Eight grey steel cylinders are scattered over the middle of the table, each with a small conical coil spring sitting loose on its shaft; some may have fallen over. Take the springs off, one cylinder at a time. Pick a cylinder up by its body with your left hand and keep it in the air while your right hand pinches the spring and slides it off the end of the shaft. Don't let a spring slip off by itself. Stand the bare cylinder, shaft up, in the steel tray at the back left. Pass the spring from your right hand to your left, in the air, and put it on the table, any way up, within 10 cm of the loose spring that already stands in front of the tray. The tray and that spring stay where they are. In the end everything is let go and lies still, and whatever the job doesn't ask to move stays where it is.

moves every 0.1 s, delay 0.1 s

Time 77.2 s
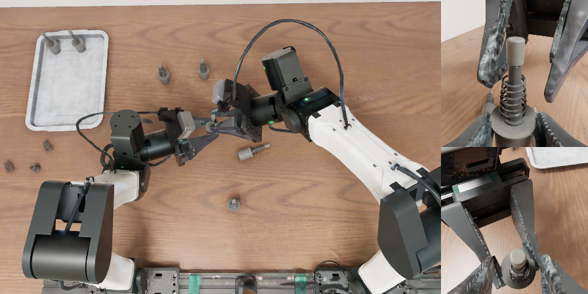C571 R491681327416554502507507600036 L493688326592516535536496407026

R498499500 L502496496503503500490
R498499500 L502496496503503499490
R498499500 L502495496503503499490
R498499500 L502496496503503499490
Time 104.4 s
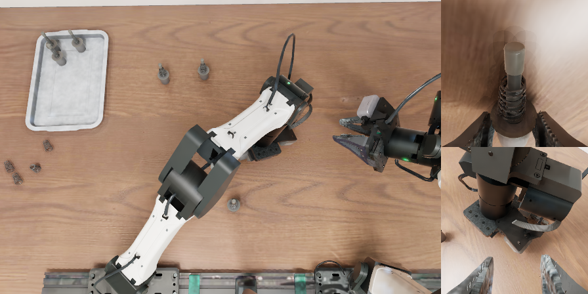C571 R553671318424551541548502588036 L511719321473596490536500407026

L488461489503501476490
L487453492507501468490
L487456495510502465490
L487465492509504465490
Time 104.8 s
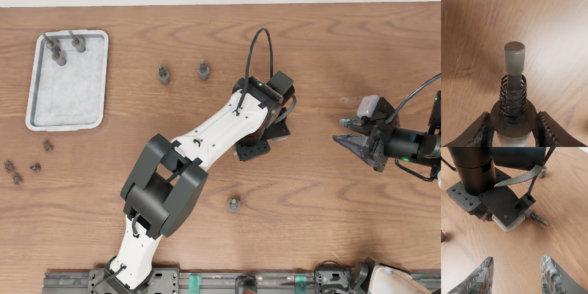C571 R553671318424551541548502588036 L508709321497600499537501407026

L488475491507506465490
L488480490507507465490
R487504504499496496500 L490479490508507464490
R473508508497492493500 L492477489509508463490
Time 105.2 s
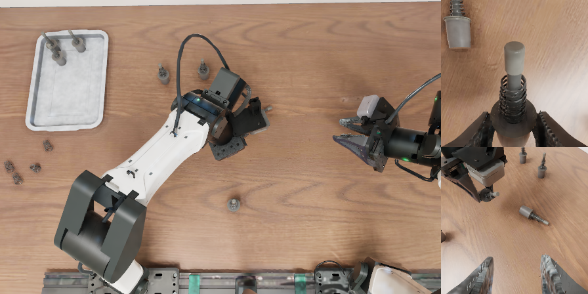C571 R551671318423551539547502588036 L501700324536592517537502407026

R451508514497485491500 L494475489509509463490
R438507520497482491500 L494475488509510462490
R431505522499481492500 L495474486508509461490
R431505521499482493500 L494473484507508460490
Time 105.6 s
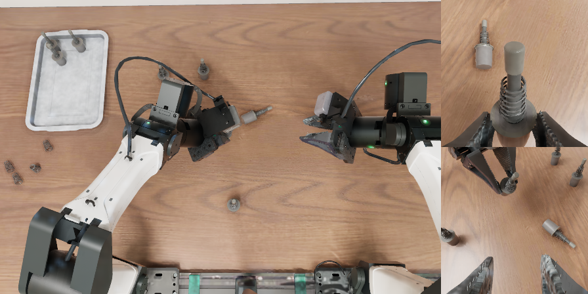C571 R533674319420556521527502596036 L497694326563573528537504407026

R434506518499487495500 L495473482506509462490
R437506517500490497500 L496474481505510465490
R449503511500495499500 L497482477501512469490
R459500509500498501500 L498489473497514472490
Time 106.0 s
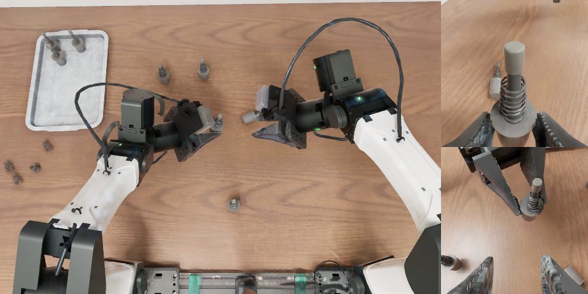C571 R510676322420559504507502600036 L493687327583543535536506407026

R477498509 L502499484495508484490
R489498510 L506508495493502496490
R496499512 L505509498494500500490
R497499512 L503506499496500501490
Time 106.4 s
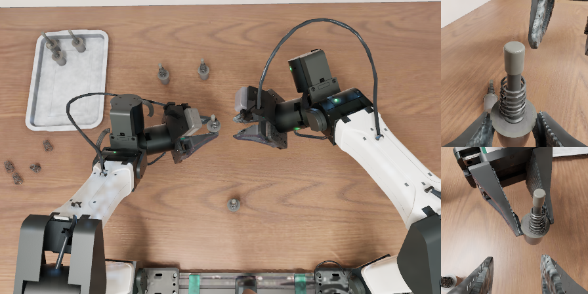C571 R503676321419558502505505600036 L493686326589531532534502406026

R497499512 L502504498
R497499511 L503502498
R497499511503501499500 L503500498
R497499511 L503500498
